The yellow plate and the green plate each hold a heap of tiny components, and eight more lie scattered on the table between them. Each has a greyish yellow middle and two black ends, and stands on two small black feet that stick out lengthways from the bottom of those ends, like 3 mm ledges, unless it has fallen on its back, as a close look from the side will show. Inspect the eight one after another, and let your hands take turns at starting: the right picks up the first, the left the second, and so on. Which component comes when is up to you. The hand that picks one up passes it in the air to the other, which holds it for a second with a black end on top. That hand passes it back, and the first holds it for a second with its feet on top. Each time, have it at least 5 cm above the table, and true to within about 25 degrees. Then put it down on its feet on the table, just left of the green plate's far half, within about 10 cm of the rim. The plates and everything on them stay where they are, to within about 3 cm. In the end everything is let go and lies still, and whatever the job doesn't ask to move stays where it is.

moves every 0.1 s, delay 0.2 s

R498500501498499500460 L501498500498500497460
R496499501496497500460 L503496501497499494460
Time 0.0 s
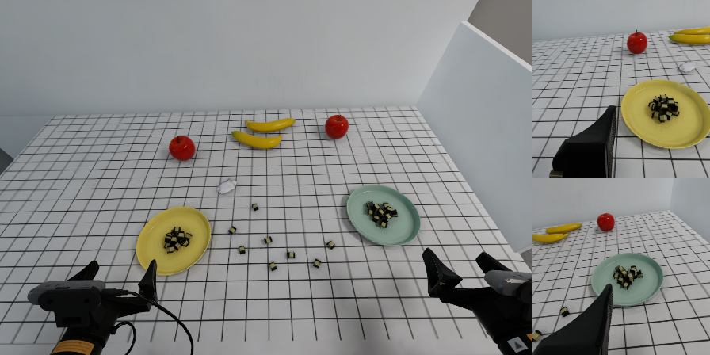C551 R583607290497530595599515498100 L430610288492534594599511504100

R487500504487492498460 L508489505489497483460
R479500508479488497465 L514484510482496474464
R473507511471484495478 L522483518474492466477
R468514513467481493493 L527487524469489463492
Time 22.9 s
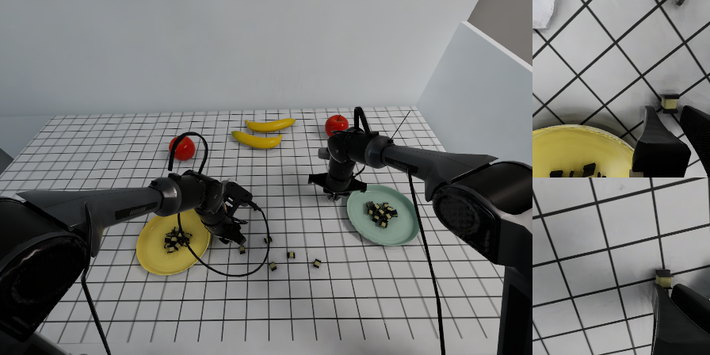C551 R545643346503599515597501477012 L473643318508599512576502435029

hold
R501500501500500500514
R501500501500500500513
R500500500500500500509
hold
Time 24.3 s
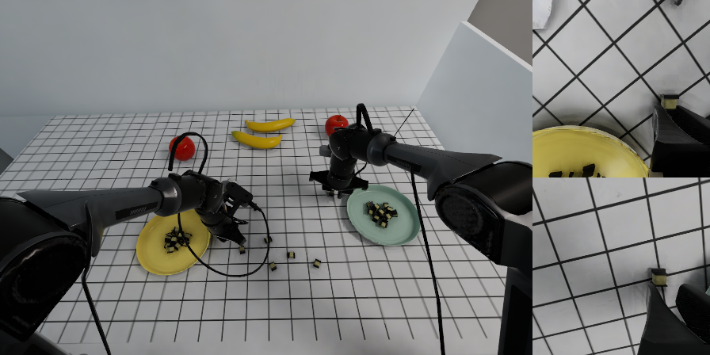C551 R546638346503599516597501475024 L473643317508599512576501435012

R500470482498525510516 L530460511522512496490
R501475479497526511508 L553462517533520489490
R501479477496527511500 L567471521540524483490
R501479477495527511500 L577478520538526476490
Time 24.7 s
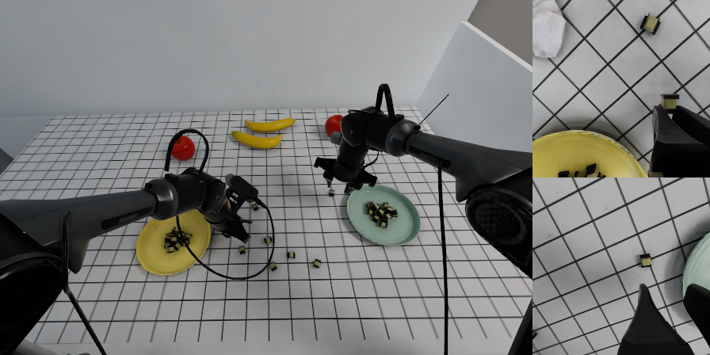C551 R546627342497599516586511449040 L484633322518593533567513426012

R500479477495527511500 L583478516534527471490
R500479477495526511500 L586477511527527466490
R499480477495526511500 L587479504521529463490
R499480477494526511500 L587479495515532459490
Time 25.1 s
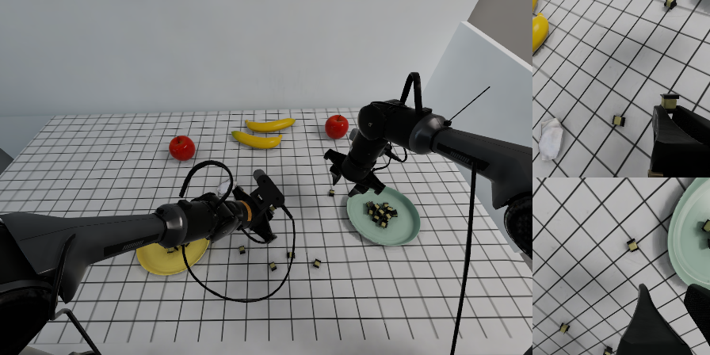C551 R547621336492598515568517429040 L506628328551568553552525419012

R499480477494526511500 L585476492511532456490
R499480476494526511500 L572473492507530458490
R499480476493526511500 L560473490505529462490
R498485478493523510500 L537479491503521474490
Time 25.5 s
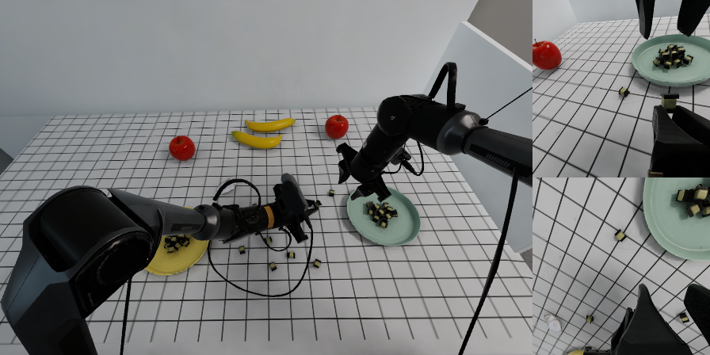C551 R547614330485598515543520412040 L534625328589529536531518407012

R497490480492521510500 L521485492502513484490
R495500486493514507500 L509490495501507492490
R495508491495507504500 L504493497500504495490
R495508494496502502500 L502494497500502497490
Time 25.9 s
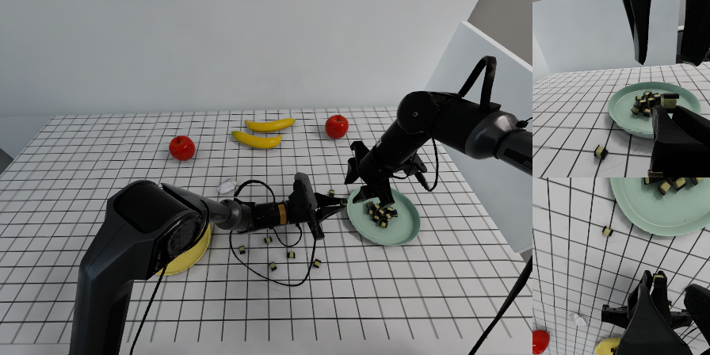C551 R547611325480597513518517403040 L544621326598507519518516403012

R496506495497500501500 L501495498
R496504497 L500495498
R496503497 L500495499
R496503497 L500496499
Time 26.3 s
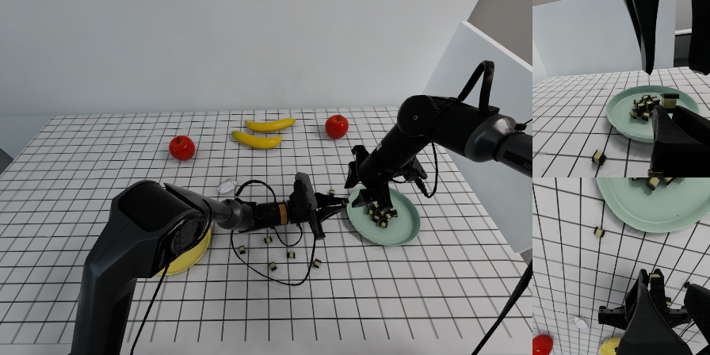C551 R547612324480597511517515403040 L544621326598506519518515403012

R496502497 L500497499
R496502497 L500498499
R496502497
R497501497
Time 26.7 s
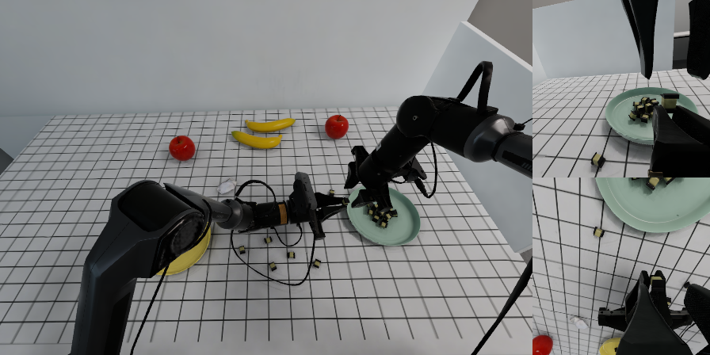C551 R547613324479597511516514402040 L544620326598505518517515403012

R499501498
hold
hold
hold
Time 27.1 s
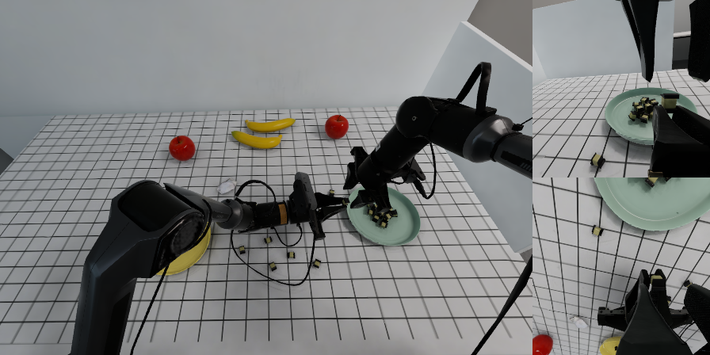C551 R546613324479597510516514402040 L544620326598505518517515403012

R499505500
R498510502
R497511502
R497510503
R498505503
R499502502
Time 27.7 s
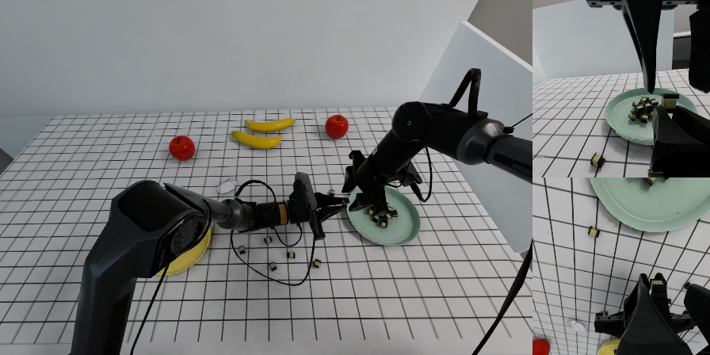C551 R546616323479597509516512402040 L544620326598505518517515403012

hold
hold
R499499502
R499499502
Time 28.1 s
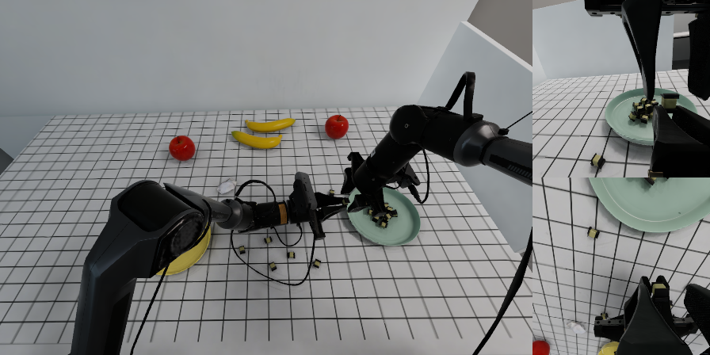C551 R546617324479597509516513402040 L544620326598505518517515403012

hold
R500499501501500501460
R500499501501500501460
R500500500501500500476
R500499500501500500489
R500499500500500500489
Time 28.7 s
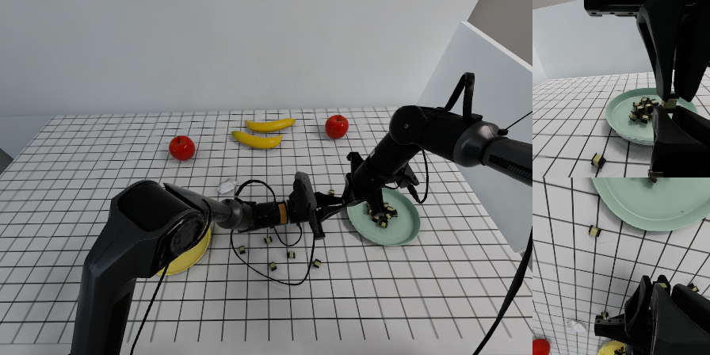C551 R545617324478597510516513402012 L544620326598505518517515403012

R501499500500500500489
L500500500500500500540
L500500500500500500540
L500500500500500500530
L500500500500500500511
hold
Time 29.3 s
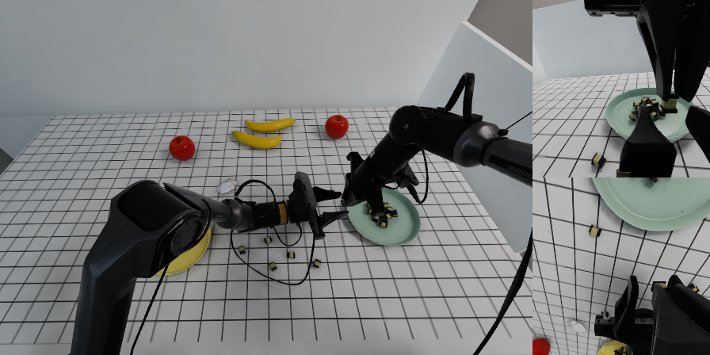C551 R545617324478597510516514402012 L544620326598505518517515403050

hold
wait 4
R500500501502494499490
R500500501503488498490
R500500501507470496490
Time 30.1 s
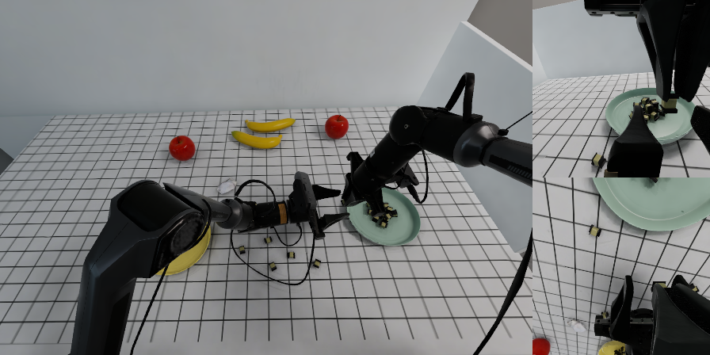C551 R545617324478597510517514403012 L544620326598505518517515403052

R501500501510455495490
R500499502513444493490
R501499502514439492490
R501500502515437491490
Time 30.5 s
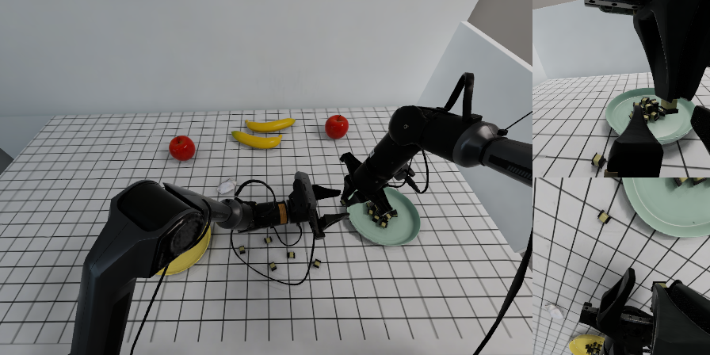C551 R545617324477597511562523425012 L544620326598505518517515403052

R501501502515437491490
R501501502515437491490
R502500501514437491490
R502500501514437491490
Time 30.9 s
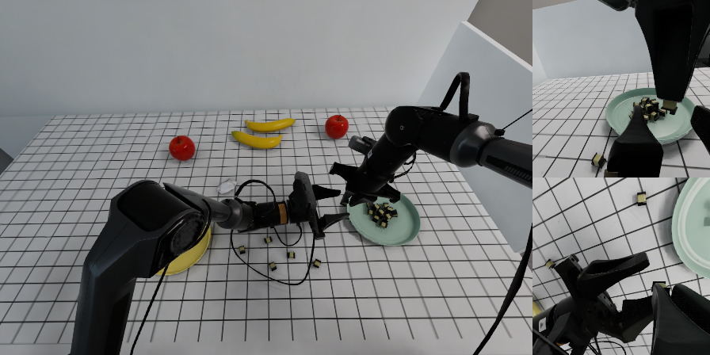C551 R545617325477597510595525480012 L544620326598505518517515403052

R502500501515437492490
R501500502515437492490
R501500502516437492490
R501500502516437492490
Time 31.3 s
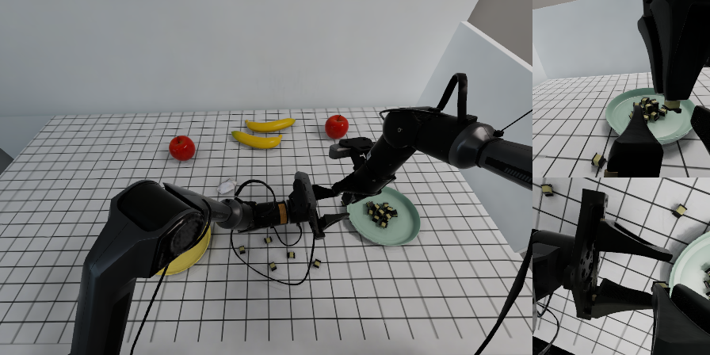C551 R544616324477597508580514558012 L544620326598505518517515403052

R501500502516437492490
R501501502516438492490
R501501502515438492490
R501501502512453494490
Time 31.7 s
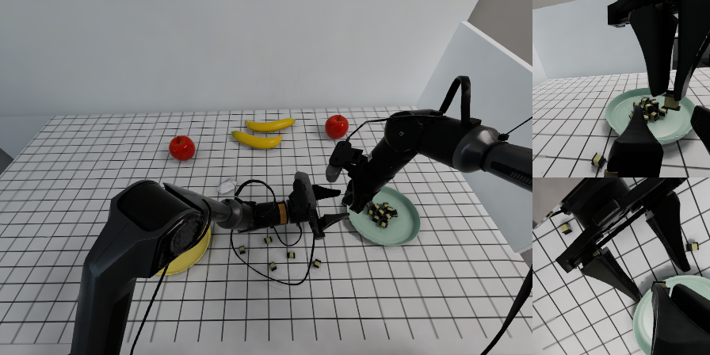C551 R544616324478597508531499595012 L544620326598505518517515403052

R501500502509467496490
R500500502505484498490
R500500502502493499490
hold
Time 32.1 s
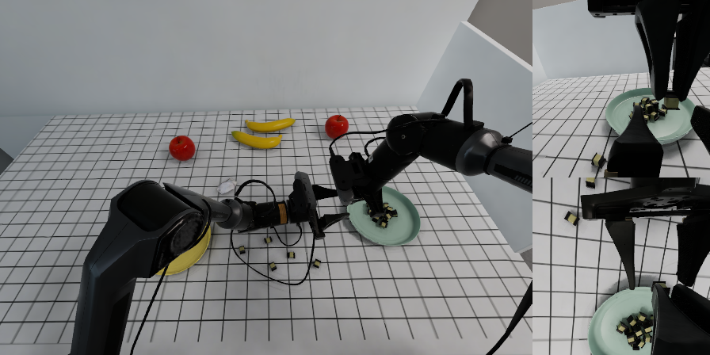C551 R543616324479597509484488598012 L544620326598505518517515403052

hold
hold
hold
hold
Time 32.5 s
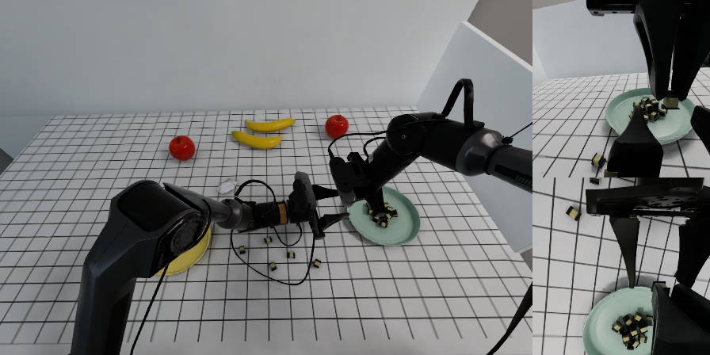C551 R543616324479597509483488598012 L544620326598505518517515403052

hold
L500500500500500500460
L500500500500500500460
L500500500500500500463
L500500500500500500482
L500500501500500500489
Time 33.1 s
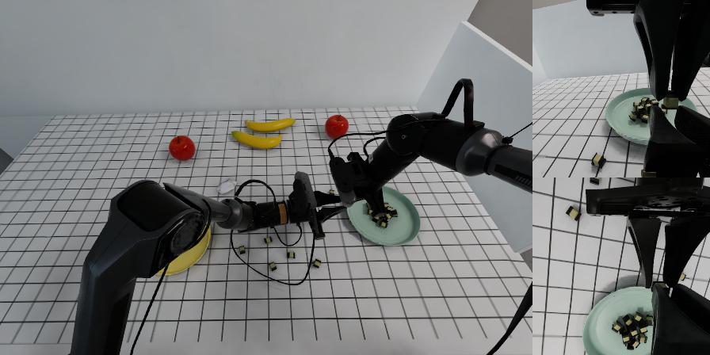C551 R543616324479597509483487598012 L544620326598505518517515403012

L500500501500500500489
L500500500500500500489
L501500500
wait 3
R500500500500500500519
R500500500500500500519
R500501500500500500513
hold
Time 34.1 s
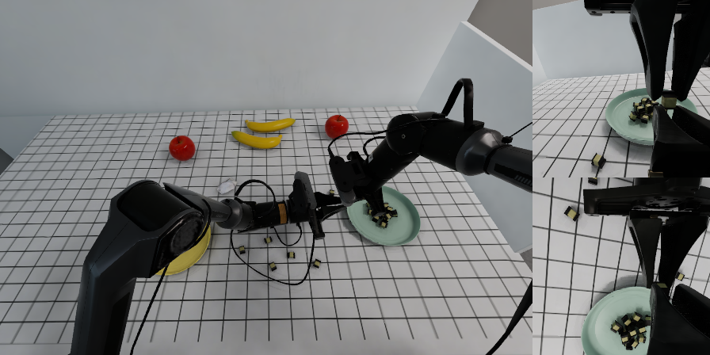C551 R543616325479597509484488598029 L544620326598505518517515403012

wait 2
R501494499
R502489499
R518481484499503500500 L493501499
R533475470498507499500 L486501499
R538485456495522500500 L488476514505497495490
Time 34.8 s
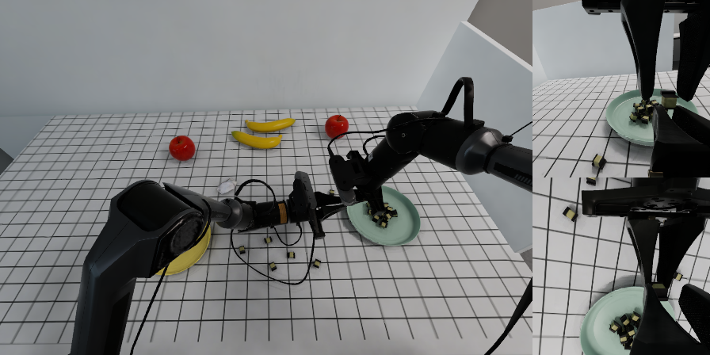C551 R544614325479597510484487598030 L544620326598505518517515403012

R535499448492535500500 L492451530511493489490
R520511456490547501500 L502424542516490482490
R506515468490552501500 L510405548518488477490
R495515480491554502500 L510395545517488474490
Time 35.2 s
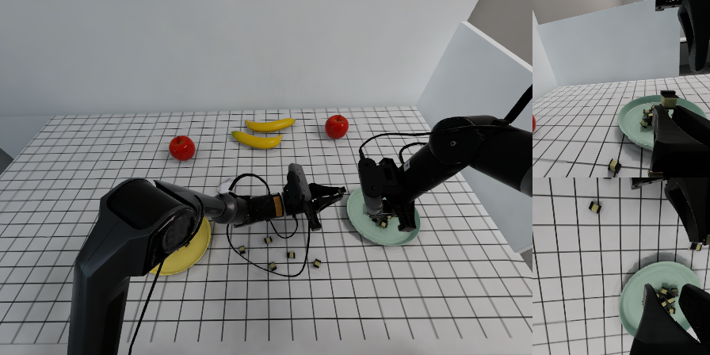C551 R555611310481598509516494598030 L542609334597494523524521405012

R488514485493553502500 L507391538516489473490
R485514488495552501500 L502389526515491472490
R484515489496552501500 L497389518515493471490
R484516489497552501500 L489390509514494470490
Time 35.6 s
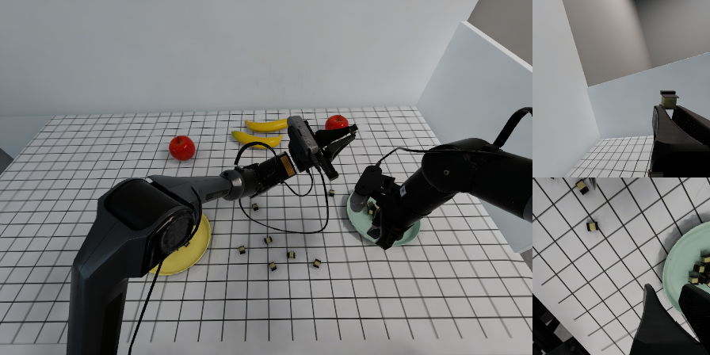C551 R551616304486598510574504567030 L544569350585457531546530416012

R485517490497551501500 L483391503513495470490
R485517489498551501500 L476397495511496470490
R485517489499551501500 L470400489510497469490
R485517489500551501500 L462405482510499469490
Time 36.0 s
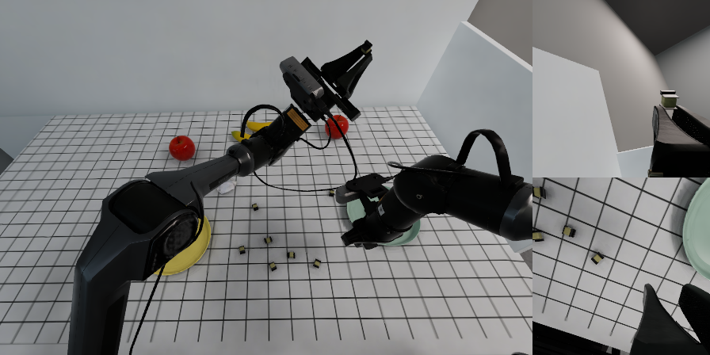C551 R545621300491599514599507515030 L538530351562426525561525424012

R485517489500550501500 L456407476510500468490
R488515490501544501500 L450415470510502468490
R490513491502539501500 L445421466509504468490
R495509494502526500500 L448438468507505472490
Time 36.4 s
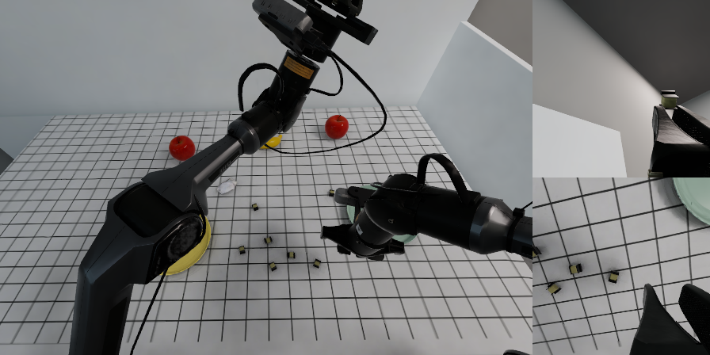C551 R540625297498599517592509461030 L522497341529405512567511426012

R499507496501516500500 L453451471506505476490
R502505497501506499500 L470472482503504484490
R503504498 L484486491500503491490
R503503498 L498499501498501497490
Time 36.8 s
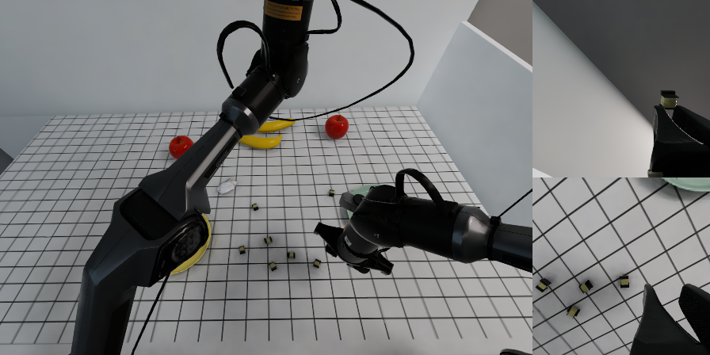C551 R538626295500598518583510445030 L506479330502400501565500424012

R503503498 L505504505
R503503498 L506504504
R503503499 L506504504
R502502500 L507504505
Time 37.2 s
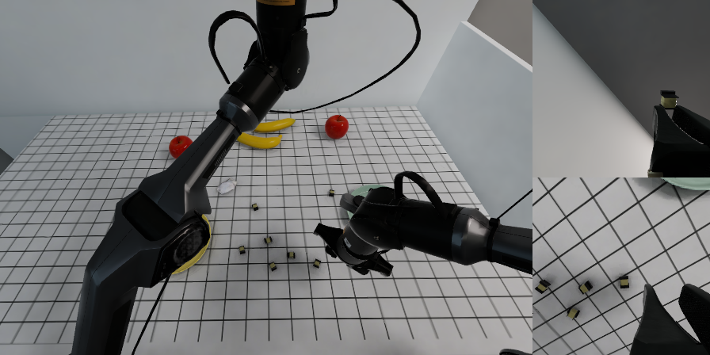C551 R539627295501598518583510445030 L505479330500400501564499423012

L507504505
L506504505
L505503504
L503502503
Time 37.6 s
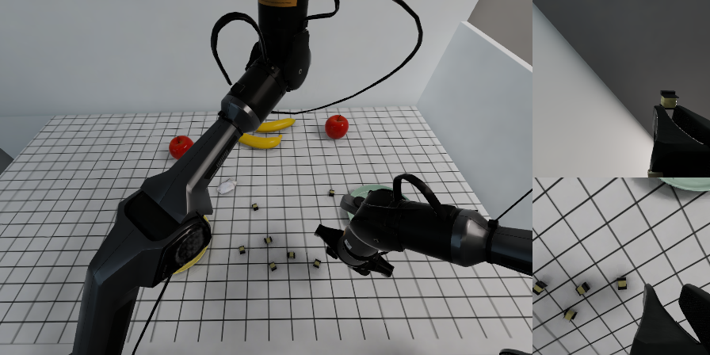C551 R539627295501598519583509446030 L506479330500400502564498423012

L503501503
L502501502
hold
hold
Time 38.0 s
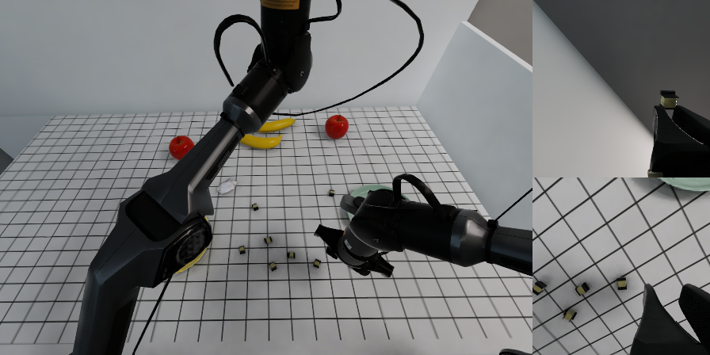C551 R539627295501598519583509446030 L506480331501400503564498423012

L499498499
L498498498
L498498498
L498498498
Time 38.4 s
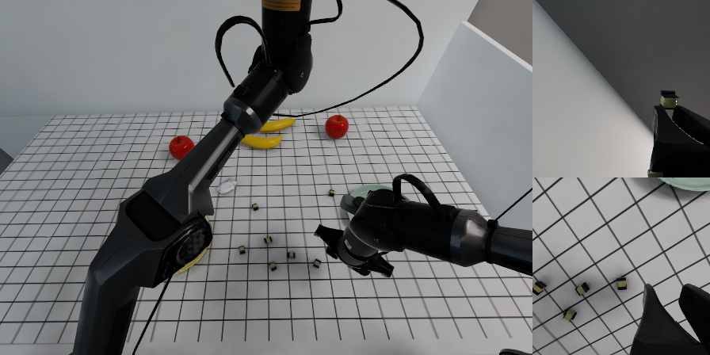C551 R539627295501598519583509446030 L507480331501400504564498423012

L498498498
L498498498
L499498499
L499499499
hold
L501501501
L501502501
L505502505497501503490
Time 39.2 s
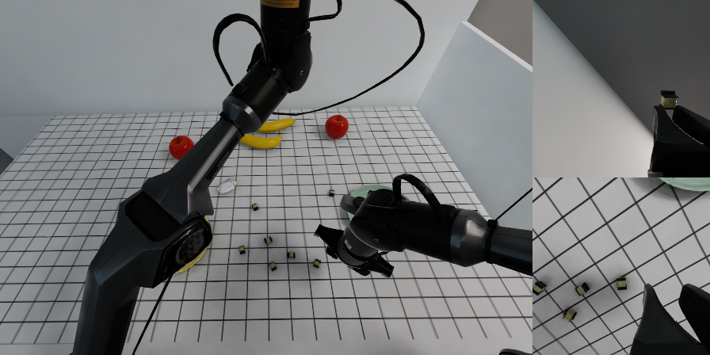C551 R539627295501598519583509446030 L506479331501400503564498423012

L509502510495501505490
L525508525485501514490
L540514540475501522490
L551532549467501530490
L556548551463501535490
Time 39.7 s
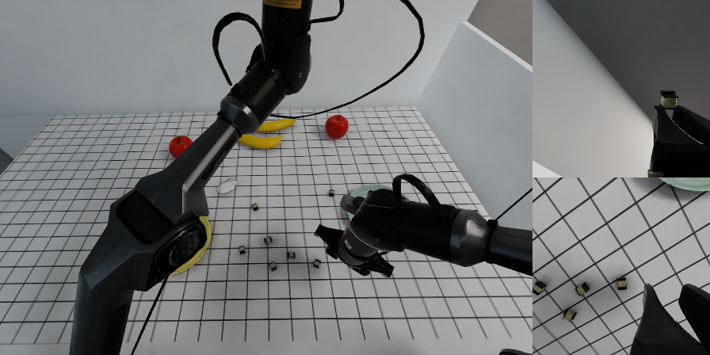C551 R539627295501598519583509446030 L512482338513402518564495423012

L550567544462501536490
L544578536462501536490
L535588524464501535490
L528592516467501534490
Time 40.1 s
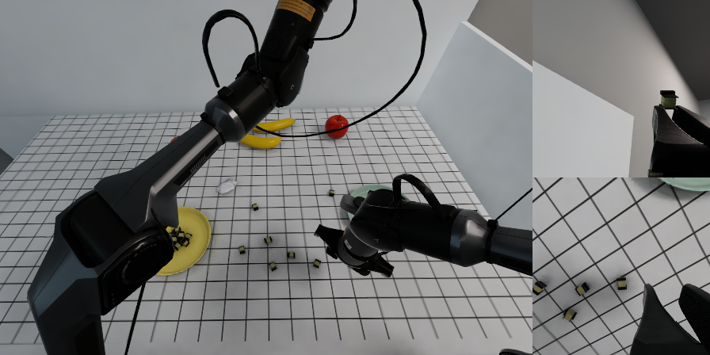C551 R539627295501598519583509446030 L529502354547433557567485427012

L520596509469501532490
L515598505470501531490
L510599500471501531490
L507599496471502531490
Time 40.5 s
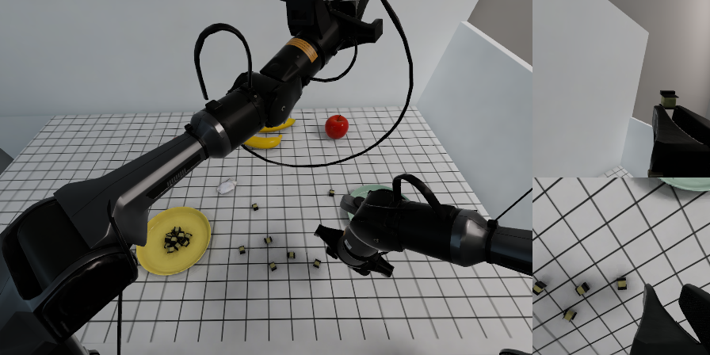C551 R539627295501598519583509446030 L537539359566487574572483433012

L504599493472502530490
L502600492472501529490
L502605492471501530490
L501606493471501531490
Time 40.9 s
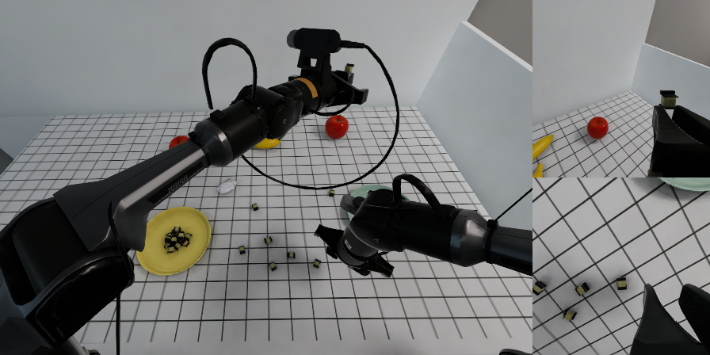C551 R539627295501598519583509446030 L538567357565529570576486436012

L499602491472501530490
L496599490473501530490
L491595484474501530490
L485592480474501530490
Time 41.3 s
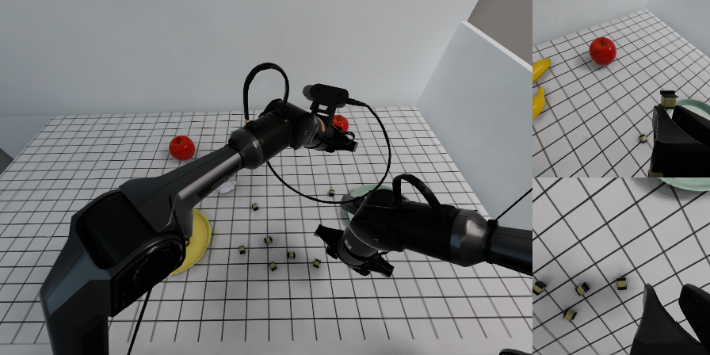C551 R539627295501598519583509446030 L538602353548571551579491439012

L483581480478501526490
L483572481482501522490
L489554489489501513490
L495540497495501507490
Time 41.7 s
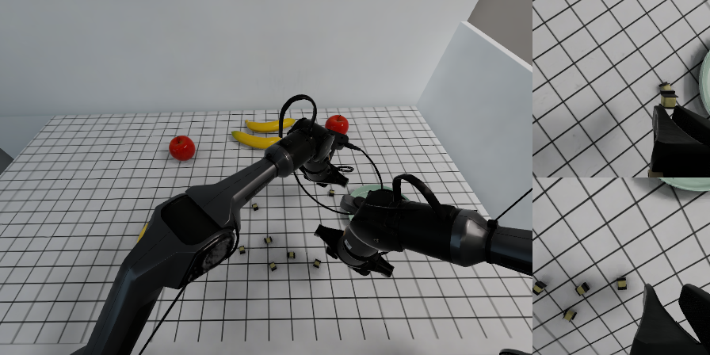C551 R539627295501598519583509446030 L533632346523594526580497440012

L499522502
L501510505
L502503506
L502502506503500499490
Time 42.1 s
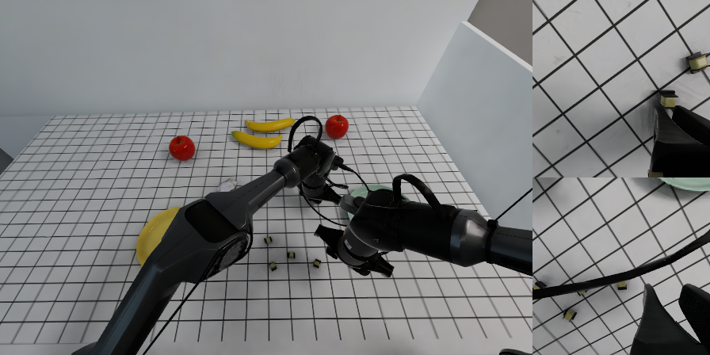C551 R539627295501598519583509446030 L531642343516597520580499440012

L502502506
L501502505
L501502505
L501501505
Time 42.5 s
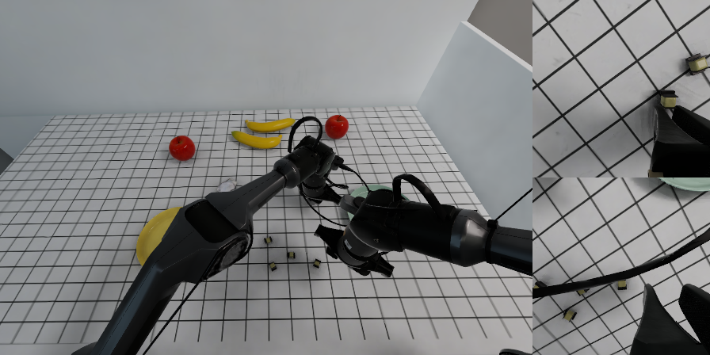C551 R539627295501598519583509446030 L532642343517597520580499440012

L501500504
L500501503
hold
hold
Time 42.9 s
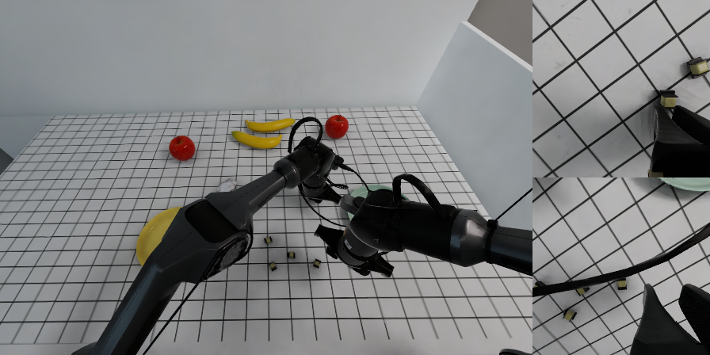C551 R539627295501598519583509446030 L532642345517596522580500440012

hold
hold
R494504499499498499500 L500503500
R487508499498497498500 L500505500
R473517499496493497500 L500505500500500500514
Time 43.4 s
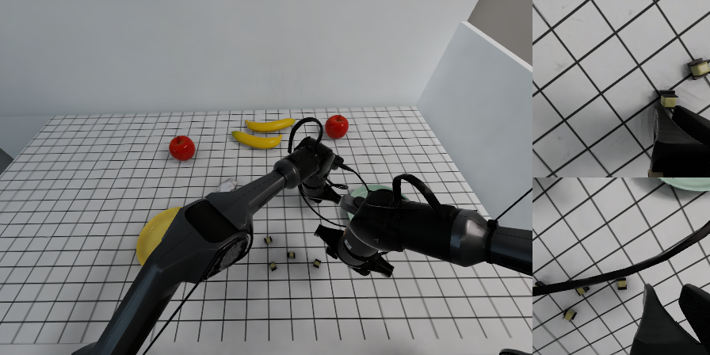C551 R539628295502598518584509446030 L532642345517596522580500440012

R460523501495490496500 L500503500500500500513
R464519501497492497500 L499497499500500500509
R473513500498494499500 L499491499
R485504501 L489471500498493499500
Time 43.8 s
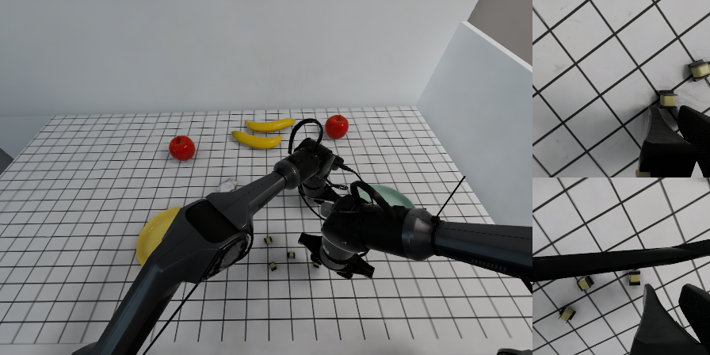C551 R529636294506599513589501454030 L532643345518596523580500439024

R491500502 L480451501497486496500
R494497502 L461442501493470492507
R494497502 L443445500489457490507
R494497502 L433457493485448489500
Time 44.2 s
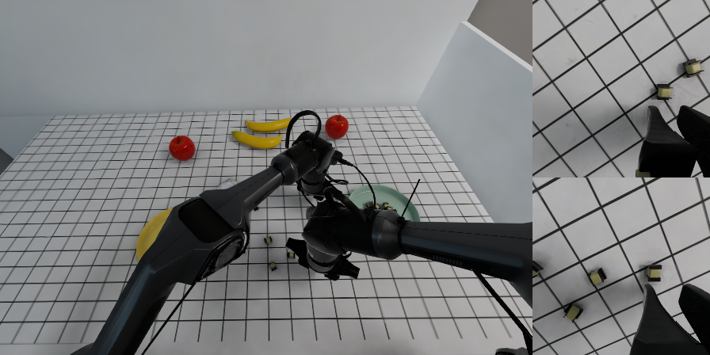C551 R527637294506599512589500455030 L528632345517596523586497449027

R494497501 L431466485483446489500
R496497501 L434471476482445488500
R497499500 L437473471483445488500
L439473471485444487500
